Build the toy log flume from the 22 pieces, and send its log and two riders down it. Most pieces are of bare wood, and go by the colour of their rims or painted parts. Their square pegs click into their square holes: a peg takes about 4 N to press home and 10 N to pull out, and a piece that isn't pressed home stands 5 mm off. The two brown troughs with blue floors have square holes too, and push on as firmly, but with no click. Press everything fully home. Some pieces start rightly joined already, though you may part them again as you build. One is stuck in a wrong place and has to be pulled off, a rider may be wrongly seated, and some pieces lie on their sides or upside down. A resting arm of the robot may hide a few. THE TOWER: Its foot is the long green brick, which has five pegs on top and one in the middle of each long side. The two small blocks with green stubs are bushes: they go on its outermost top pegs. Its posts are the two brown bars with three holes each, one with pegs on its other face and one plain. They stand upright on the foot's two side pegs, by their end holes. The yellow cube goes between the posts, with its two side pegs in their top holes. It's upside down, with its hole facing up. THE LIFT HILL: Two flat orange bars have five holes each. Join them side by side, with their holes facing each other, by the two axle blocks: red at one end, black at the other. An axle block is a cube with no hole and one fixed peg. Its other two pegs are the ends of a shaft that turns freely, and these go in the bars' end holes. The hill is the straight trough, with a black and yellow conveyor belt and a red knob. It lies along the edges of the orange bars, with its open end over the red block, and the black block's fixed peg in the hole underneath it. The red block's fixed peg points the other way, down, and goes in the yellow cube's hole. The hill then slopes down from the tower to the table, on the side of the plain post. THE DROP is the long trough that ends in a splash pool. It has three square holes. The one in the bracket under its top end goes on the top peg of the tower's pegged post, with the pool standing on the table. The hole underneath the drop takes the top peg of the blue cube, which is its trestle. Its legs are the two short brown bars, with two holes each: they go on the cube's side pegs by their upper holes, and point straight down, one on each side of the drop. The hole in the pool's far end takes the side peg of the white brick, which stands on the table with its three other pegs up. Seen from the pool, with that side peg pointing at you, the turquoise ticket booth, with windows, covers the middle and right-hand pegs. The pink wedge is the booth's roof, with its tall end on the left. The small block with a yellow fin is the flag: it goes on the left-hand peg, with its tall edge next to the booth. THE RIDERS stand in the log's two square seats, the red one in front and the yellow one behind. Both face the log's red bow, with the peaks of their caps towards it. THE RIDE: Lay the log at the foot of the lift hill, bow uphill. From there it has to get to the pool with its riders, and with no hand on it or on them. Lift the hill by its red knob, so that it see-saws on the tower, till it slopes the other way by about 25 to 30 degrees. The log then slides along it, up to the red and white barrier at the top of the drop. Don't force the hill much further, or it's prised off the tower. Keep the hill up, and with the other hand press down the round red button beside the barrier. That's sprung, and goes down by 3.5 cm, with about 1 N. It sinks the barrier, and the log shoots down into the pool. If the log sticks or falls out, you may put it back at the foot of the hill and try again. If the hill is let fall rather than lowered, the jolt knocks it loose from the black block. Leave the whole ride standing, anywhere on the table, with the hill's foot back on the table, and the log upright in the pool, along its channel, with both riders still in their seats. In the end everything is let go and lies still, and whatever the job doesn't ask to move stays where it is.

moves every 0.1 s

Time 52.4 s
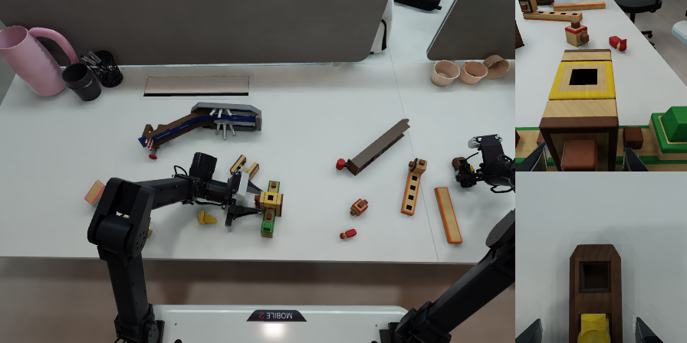C563 R643709353491586550599504511062 L497702332595528486484505401049

R503508508 L490500500
R503508508 L488500500
R503508508 L489500500
R503506507 L489500499
R504504506 L489500498
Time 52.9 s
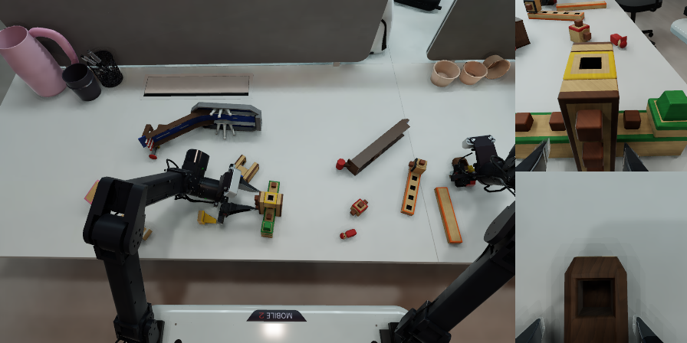C563 R643714356491586550599504511062 L492701334595528486484506401049

R504501504 L489499498497501501500
R504499503 L491499498497501500500
R503498502 L494501497497501500500
R503498502501501499460 L494501497497500500500
R503498502501501499460 L494500497
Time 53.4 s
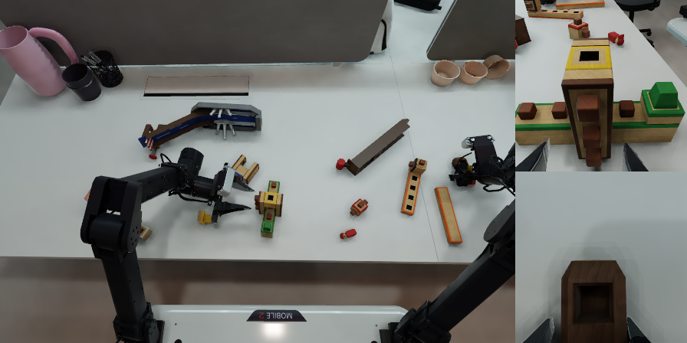C563 R643714356491586550599504511043 L488700334595528486484505401049

R503498502501501499460 L493499498
R503499501500501499463 L494498498
R502499501500501499463 L495498498
R502499501500500499463 L498499497
L500500498
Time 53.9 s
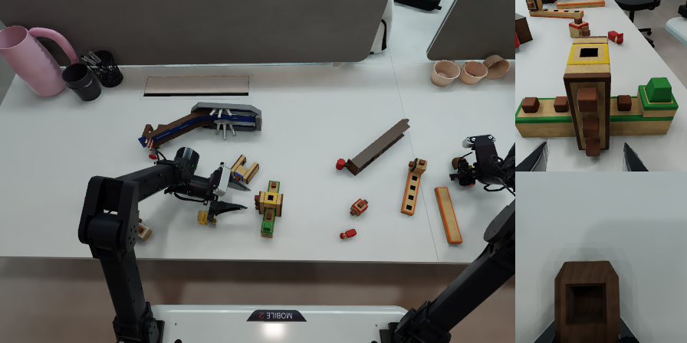C563 R644714357493586550599503510038 L486699334595529486484505401049

L500500498
L500500498
L500501497497500499500
L500501498
hold
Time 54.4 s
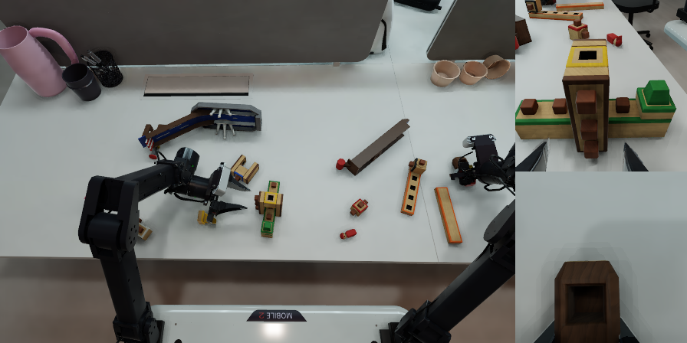C563 R644714357493586550599503510038 L486699334595528486484504401049

hold
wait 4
R499495500
R499491500
R501481495
R504472490
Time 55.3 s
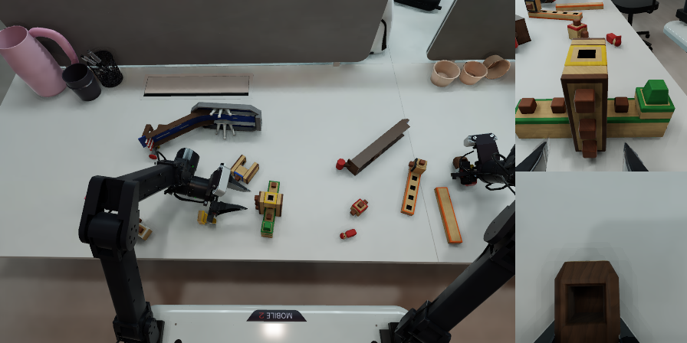C563 R644711356492587549599503510038 L486699333595527485484504401049

R509474479501501500490
R511482471
R509493464500501501490
R507497463
R506498465501500501490
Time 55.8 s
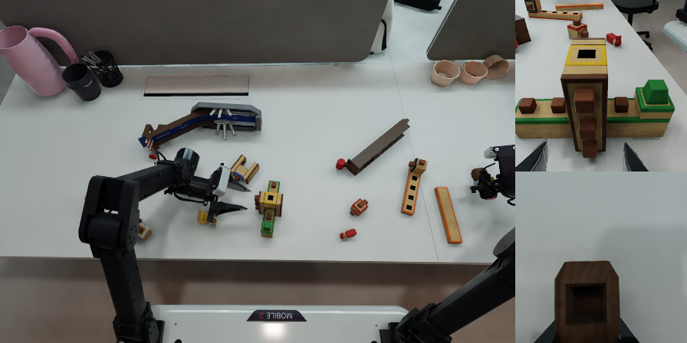C563 R649706341494587549600503508038 L486699333595527485484504401049

R505498466501501501490
R503499473
R501499480
R499500486
R499500488
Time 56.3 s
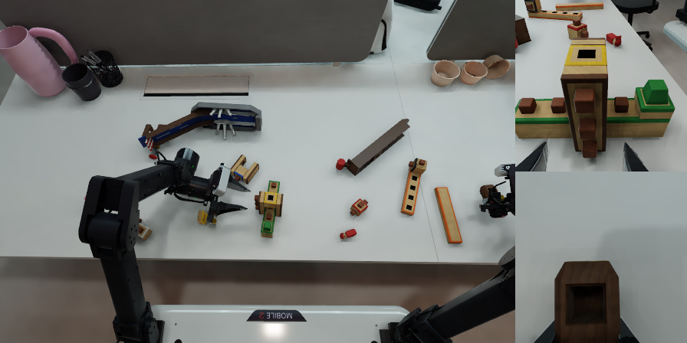C563 R651707330494587548600504506038 L486699333595527485484504401049

R499500489503500500490
R499500490
R499501490
R499502491
R499504492
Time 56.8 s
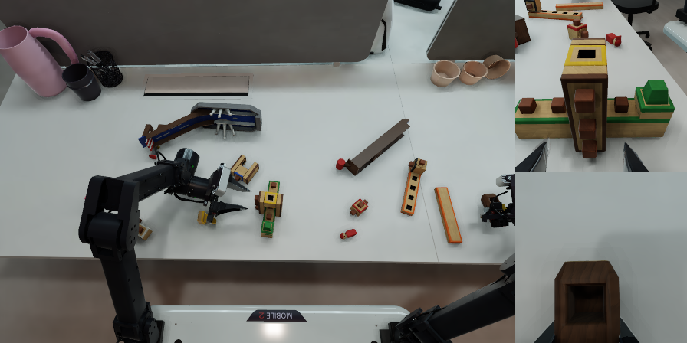C563 R651709324494587549600503506038 L486699333595527485484504401049

R500505493
R499506496
R499506499
R498505501
R499506501
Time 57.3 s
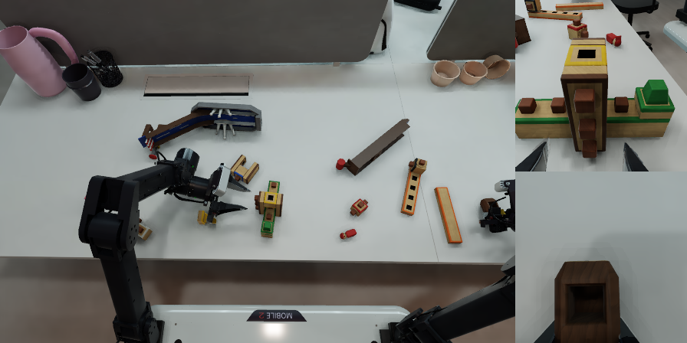C563 R651711322495586550600502506038 L486699333595527485484504401049

R498508501
R498508501
R498506501
R498505501
R498503501
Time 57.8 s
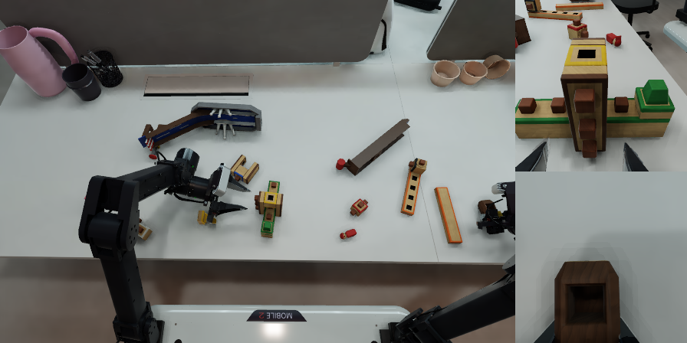C563 R652714322495586550600502506038 L486699333595527485484504401049

R498502501
R498501501
R497501501
R497501500
R497501501
R498501500
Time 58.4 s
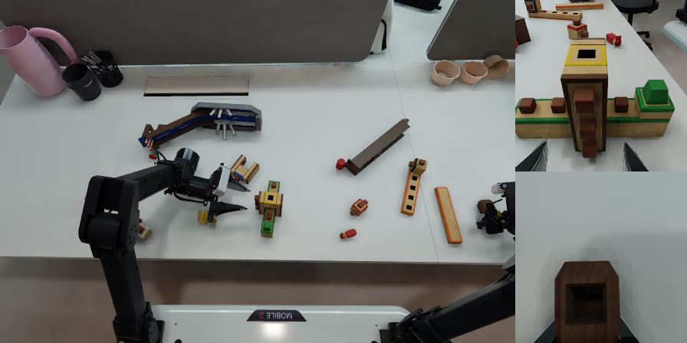C563 R651714323495586551600503506038 L486699333595527485484504401049

hold
hold
hold
R499501500500500500519
R499501500500500501519
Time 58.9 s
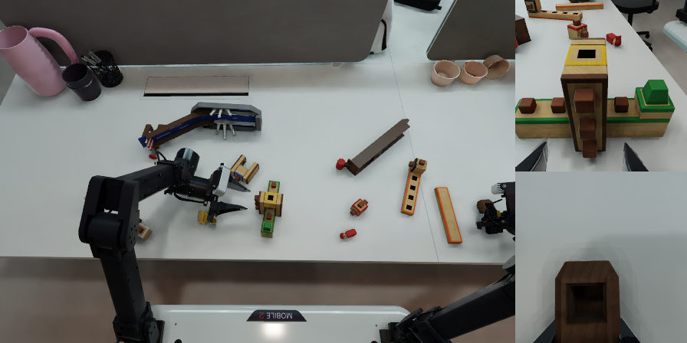C563 R651715323494586551600503506046 L486699333595527485484504401049

R499501500500500501517
hold
R502495499
R502491496
R503482490
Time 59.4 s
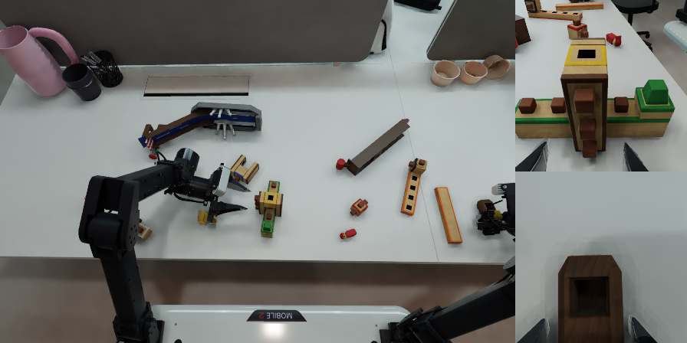C563 R651713321493586551600505506055 L486699333595527485484504401049

R504473486
R504466484498500499500
R501465484495500500500
R500469489488500501486
R500474492481501501486
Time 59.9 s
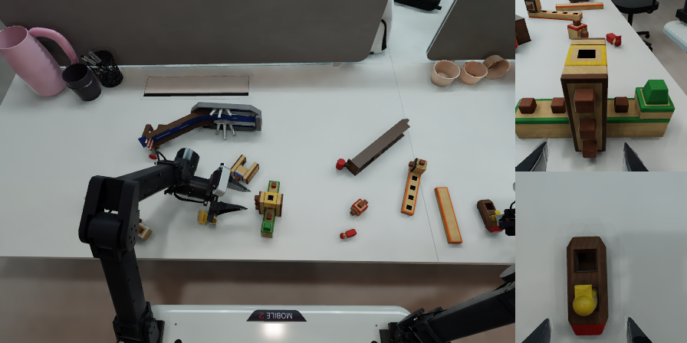C563 R653698316494589544600504506047 L486699333595527485484504401049

R498483497478501501491
R495490498476501501500
R495492499476501499500
R496492499476501498500
R496498498480501497500
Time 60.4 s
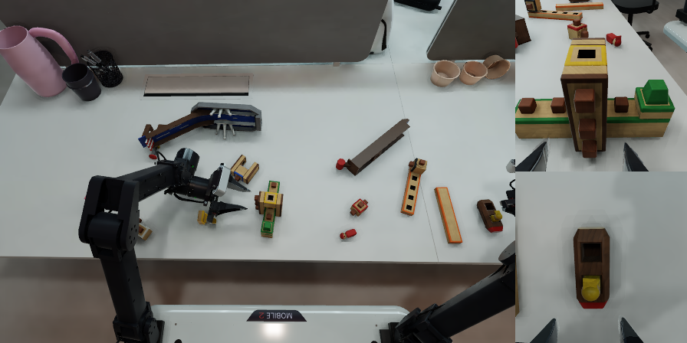C563 R652692319495599516600504506042 L486699333595527485484504401049

R497504496484501497500
R499507495490501498500
R501507496495501498500
R502506496
R502505497
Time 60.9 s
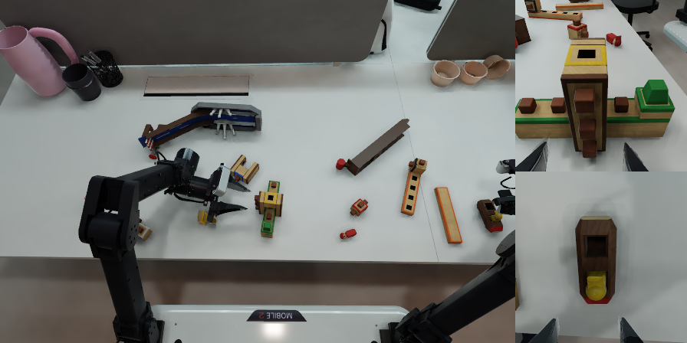C563 R651695318497600502600503506042 L486699333595527485484504401049

R502504498
R502502498
R502500499
R502499498
R502499498
R502499498
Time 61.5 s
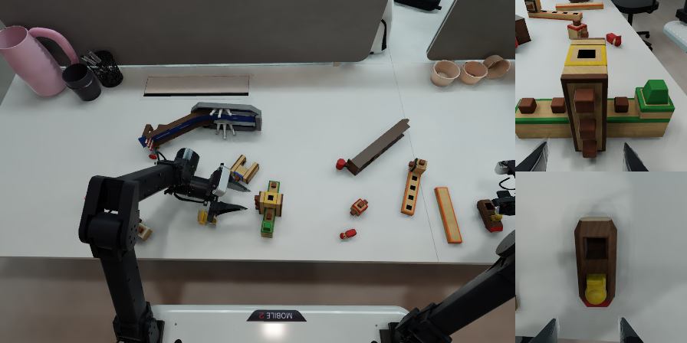C563 R651696318497600502600503506042 L486699333595527485484504401049

R502499498
R502499499
hold
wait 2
R500502500
R500505501
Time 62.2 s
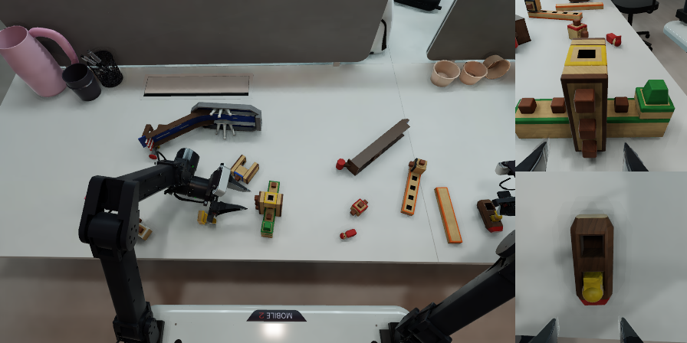C563 R651697317498600501600502505042 L486699333595527485484504401049

R500508501
R500511501
R501513501
R501513501
R501514501
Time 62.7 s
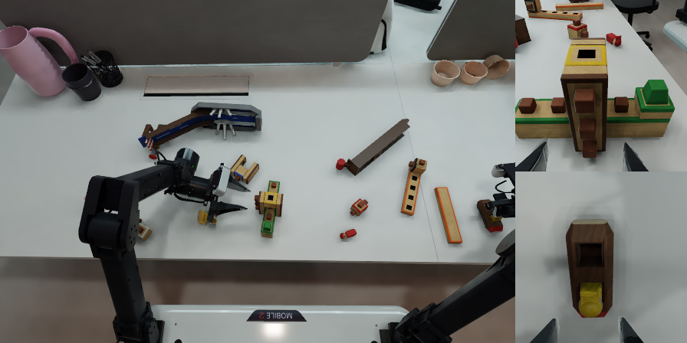C563 R651701318498600502600502505042 L486699333595527485484504401049

R500514500
R500510500
R500509500
R500510500
R499511500
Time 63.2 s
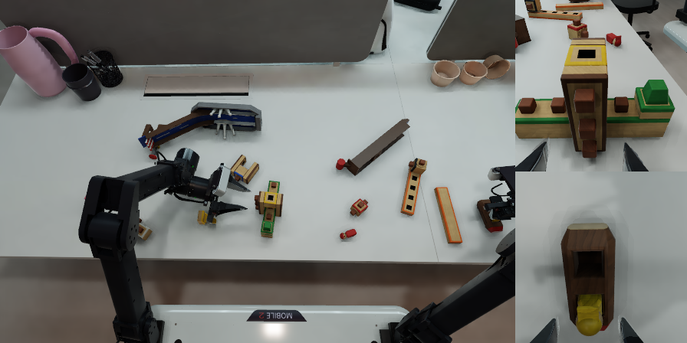C563 R652704318498600502600501505042 L486699333595527485484504401049

R499510500
R500509500
R500506500
R500504500
R499503500499500501460
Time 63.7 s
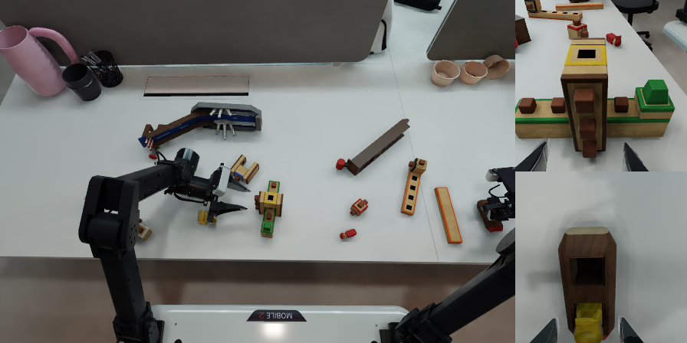C563 R652706318498600502600501505035 L486699333595527485484504401049

R499503500499500501460
R499503499499500501472
R499502499499500500483
R499502499499500500483
R500502499499500500483
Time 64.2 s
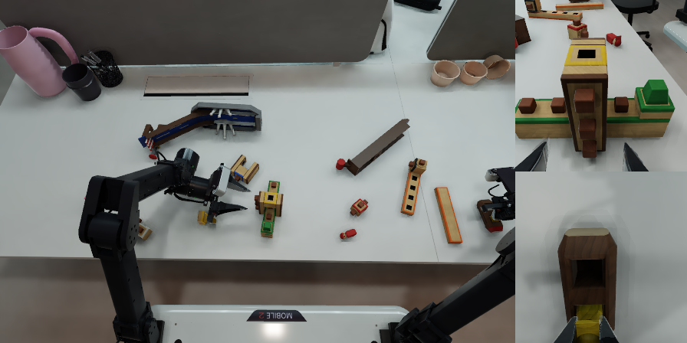C563 R652707318499600501600501505017 L486699333595527485484504401049

hold
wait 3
R500497500 L496501502501500502507
R500493500 L492503505502499503507
R499485500 L481505510506498508500
R499478500 L473508514510497513500
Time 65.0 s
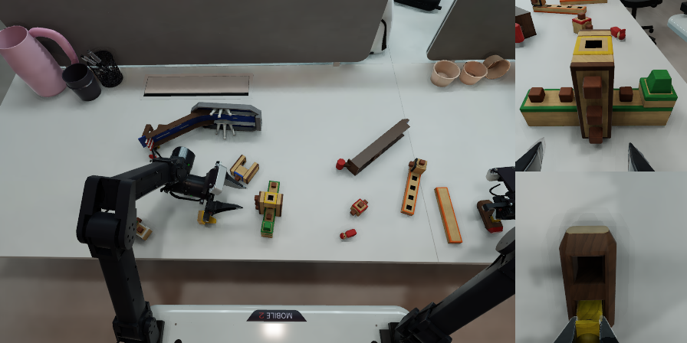C563 R651705317498600500600502505017 L482700336594532488486506401055

R500477501501506500490 L467508514511497516500
R500478502502512500490 L465506513512497517500
R500483502502518499490 L464504511511499517500
R499488502502522500490 L462504510510500517500
R500490503502523500490 L462502507509501517500
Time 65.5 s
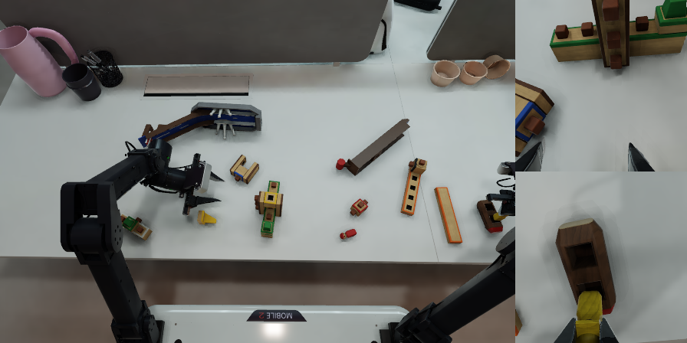C563 R651699317498600500599502483017 L465701342584554499487518403055

R500491504502523499490 L461502504508501517500
R500493504502523499490 L461500501507502516500
R499494504502523500490 L460500500506502516500
R500494504502523500490 L460499497505503516500
R500495504502523500490 L461498496505504516500
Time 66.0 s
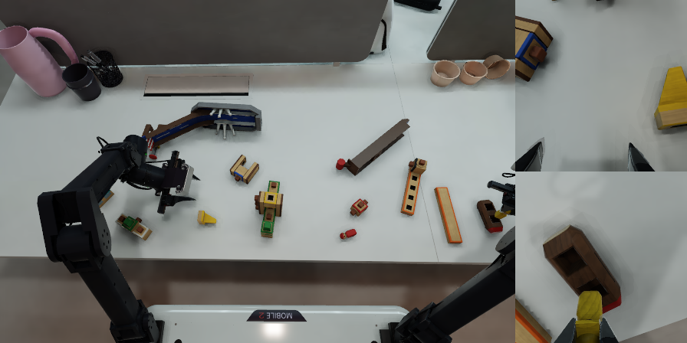C563 R651698318499600501587501450017 L448701342570571503480524405055

R500495505502523500490 L461496493504504516500
R499494505502523500490 L461495492503504516500
R499494505502523500490 L461495490502505516500
R499495504502523500490 L461494488501506515500
R500495504501523500490 L462493486500506514500
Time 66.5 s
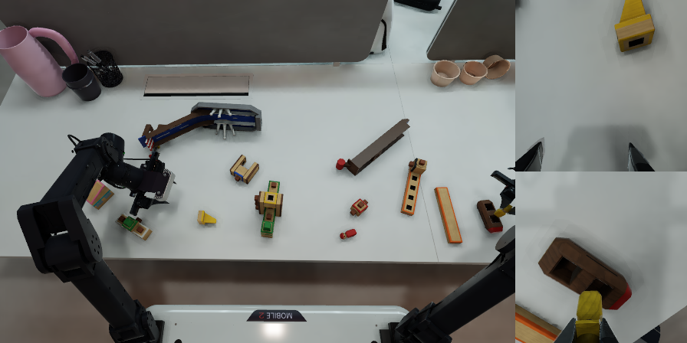C563 R651697319500600501564501423017 L431698339554584503470522407055

R500495505501523500490 L463492484499506514500
R500495505502523500490 L464491483499506514500
R500494504502523499490 L464490481498507514500
R500494504502523499490 L467490482498507512500
R500494504502523499490 L471491482497506511500
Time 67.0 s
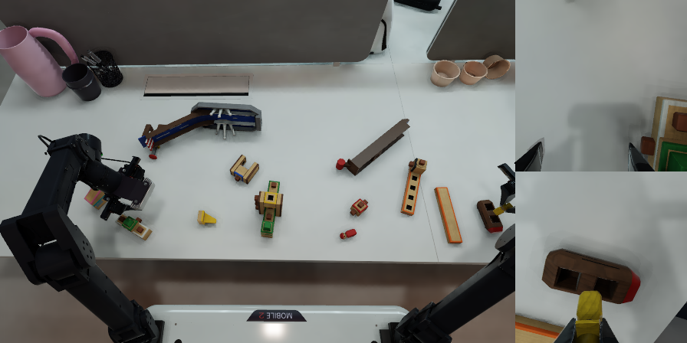C563 R650697320500600501534501406017 L417694333539592498460515410055

R500494504502523500490 L478493485497505509500
R500493504502523500490 L482494487498504507500
R500494504501523500490 L485495489498504506500
R500495504501523500490 L486495490498503506500
R500495504501523499490 L487495490498503506500
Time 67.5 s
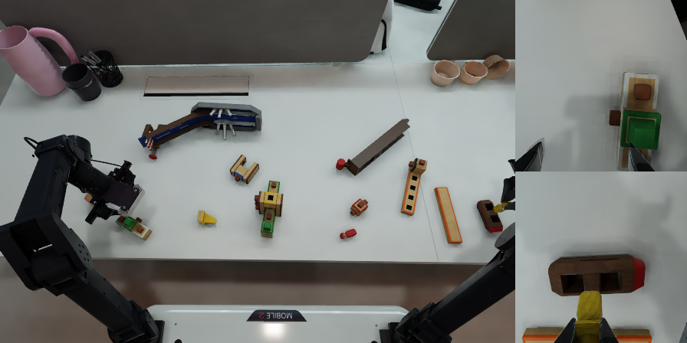C563 R649696322500600501499501400017 L411692328532594494455510411055

R500494504502523499490 L487494490498503506500
R500494504502523499490 L487495489498503506500
R501494504501523499490 L487495489498504505500
R500494504501523499490 L487496488497504505500
R500494503501523499490 L487497488497503506500
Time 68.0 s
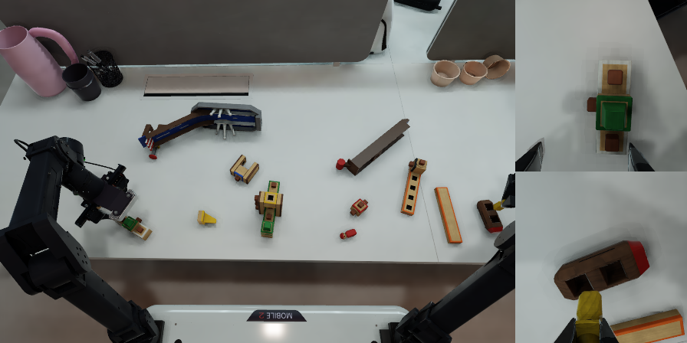C563 R649696323501600500465501406017 L406691325527596491451506413055

R500495502501523499490 L489500489497503506500
R501494503501523499490 L490503489498503505500
R501494503501523499490 L494507491498502503500
R501495503501523499490 L496508495499502503500
R500495502501523500490 L498506497499501503500
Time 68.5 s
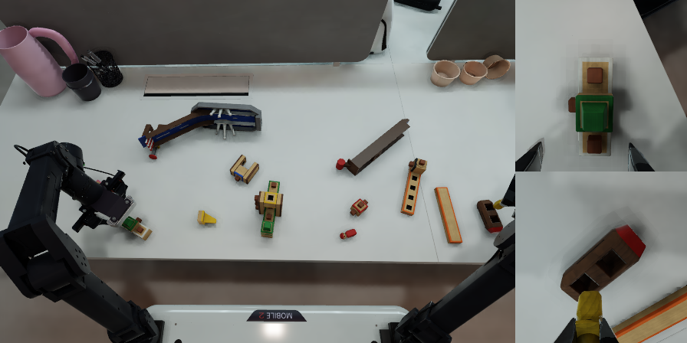C563 R649695324501600500435501424017 L405693322525596489450503414055

R500495503501523500490 L497504498500501503500
R500494503501523499490 L497502498500501503500
R500495503501523499490 L497500498499501503500
R500495503501523499490 L496499498
R501495502501523499490 L496499497
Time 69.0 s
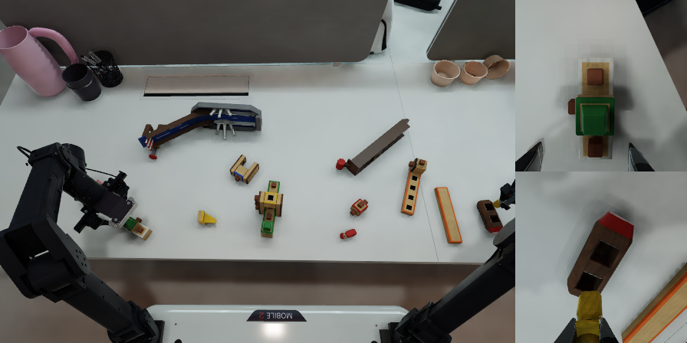C563 R649695325502600499412501452017 L405694322524596489449503414055

R500495503501523500490 L497499497
R500495503501523500490 L498499498
R500497503501523500490 L499499498
R500499503501523500490
R500502503501519499490
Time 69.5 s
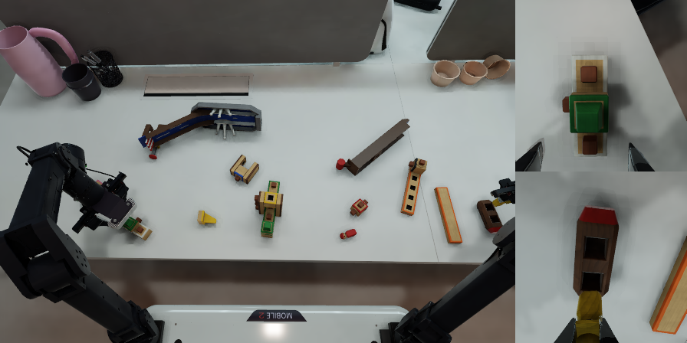C563 R649695327501600498401501484017 L404694321522597488449501414055

R500504503501513499490
R500504502501508499490
R501503502501505499490
R501503501
R501503501
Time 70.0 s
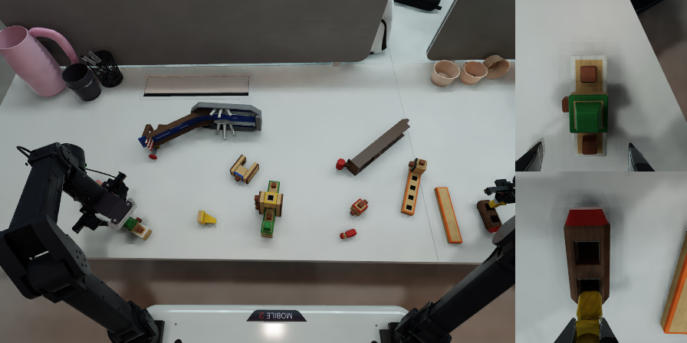C563 R649699327500600497400500495017 L404694321522597488449501414055

R501502501
R501501501
R501499501
R501498501
R501496502
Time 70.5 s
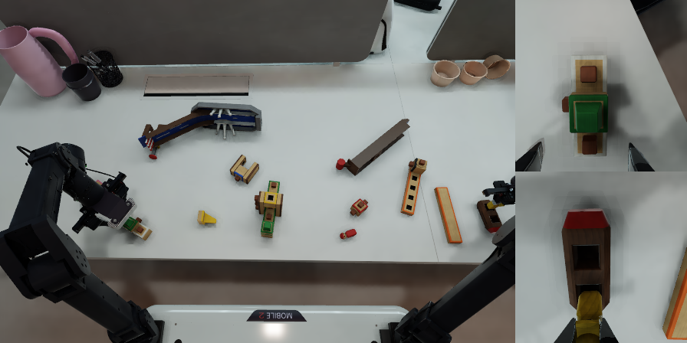C563 R649700327500600497400500495017 L404694321522597488449501414055

R501496501
R501496501
R501496501
R501497501
R501497501
R501497501
R500497501
R500498500
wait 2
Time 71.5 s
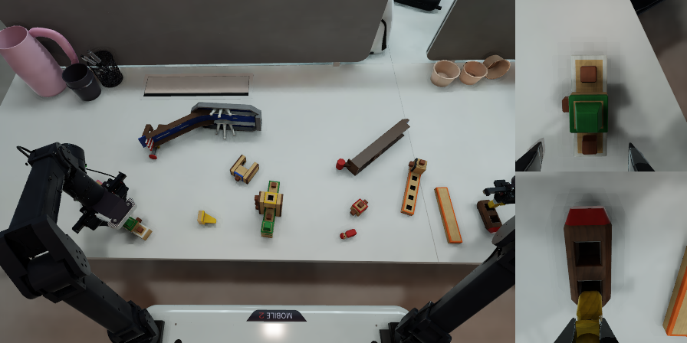C563 R649699327501600498400501495017 L404694321522597488449501414055

hold
R500501500501500500490
R501502499
R501504499502500500490
R501506500
R500507501
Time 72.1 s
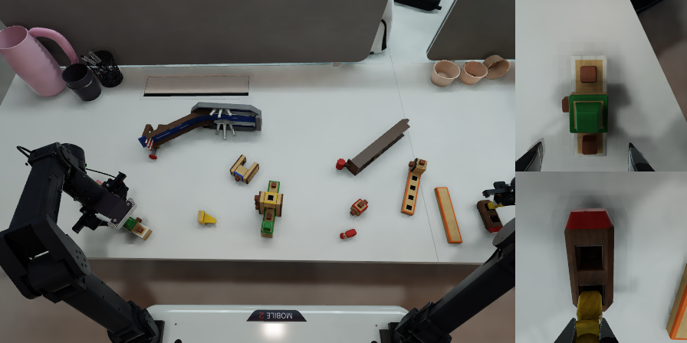C563 R649701327502600499400502495017 L404694321522597488449501414055

R500508501
R499507501
R499506501
R499508501
R499507501
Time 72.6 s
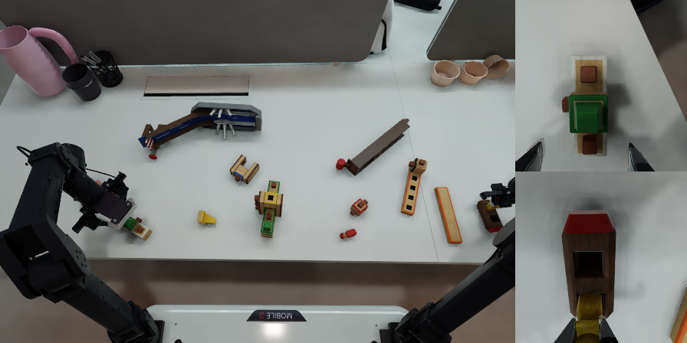C563 R649704327502600500400502495017 L404694321522597488449501414055

R499507501
R499508501
R499507501
R499506501
R499506500
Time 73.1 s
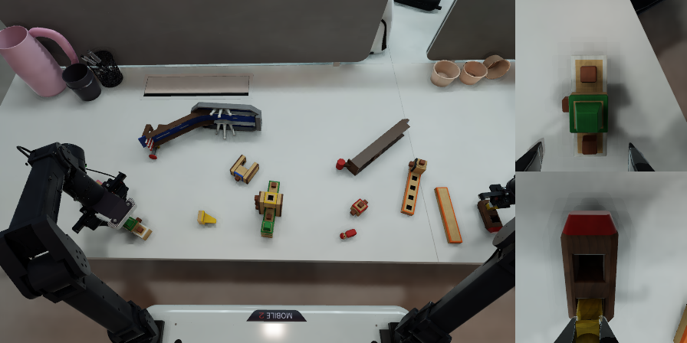C563 R649705327502600500400503495017 L404694321522597488449501414055

R499505500
R498504500
R498504500
R499504500
R499503500
R499503500
R499502500
hold
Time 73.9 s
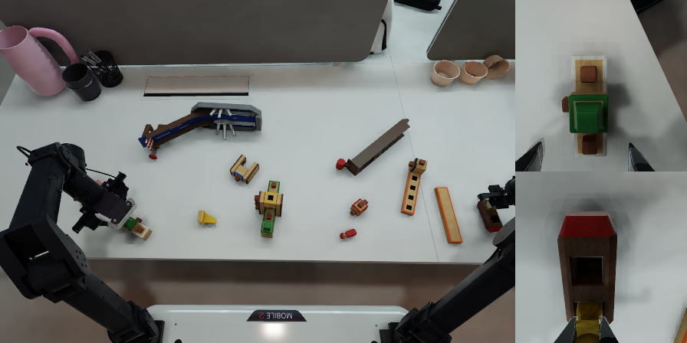C563 R649706327502600500400502495017 L404694321522597488449501414055

hold
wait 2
R500500500500500500519
R500500500500500500519
R500500500500500500516
hold
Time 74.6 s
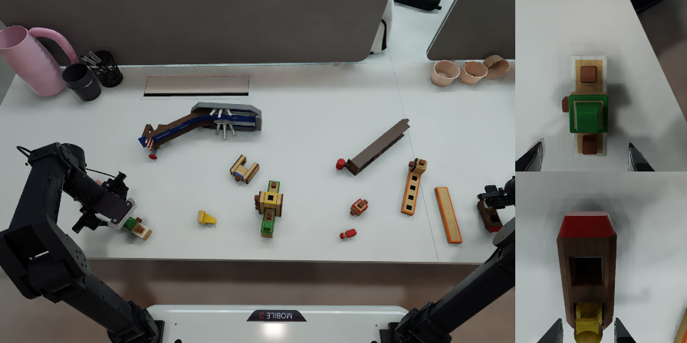C563 R649706327502600500400502495035 L404694321522597488449501414055

R500495500
R500490500
R496480502499498500500
R490473503498497500500
R478478507496493500507
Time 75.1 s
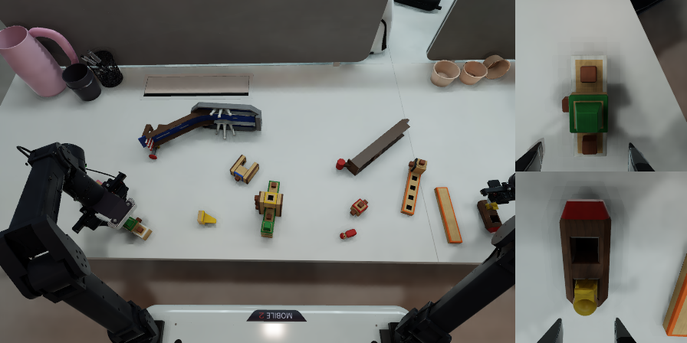C563 R647700329501600499400501492036 L404694321522597488449501414055

R469486509495491499507
R465492511494489499500
R466495510494489498500
R467497507493489498500
R467498506494489497500
